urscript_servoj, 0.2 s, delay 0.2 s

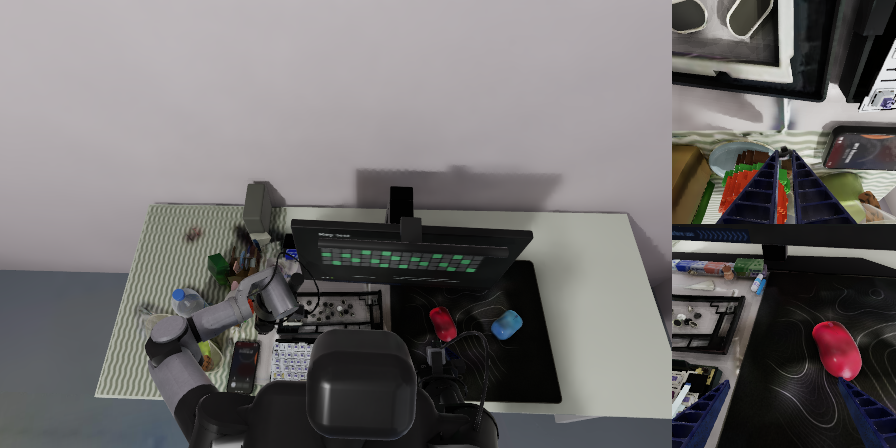R joints 48 -21 13 -143 -6 29 -87, 248 -222 103, 82 11 -56, 14 -99 0, 103. L joints -49 49 -56 -101 50 98 120, 334 261 44, -1 27 -96, -100 -2 1, 14. Camera -29 -7 1339, 48 3 -88, 3 -100 -2
servoj([0.8336, -0.3683, 0.2352, -2.5024, -0.1087, 0.5134, -1.5102]) # right
rq_move(0) # right
servoj([-0.8583, 0.8623, -0.9856, -1.7588, 0.8784, 1.7060, 2.0965]) # left
rq_move(220) # left

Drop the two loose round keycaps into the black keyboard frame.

servoj([-0.8955, 0.8778, -1.0264, -1.7678, 0.9113, 1.6865, 2.0709]) # left
rq_move(255) # left
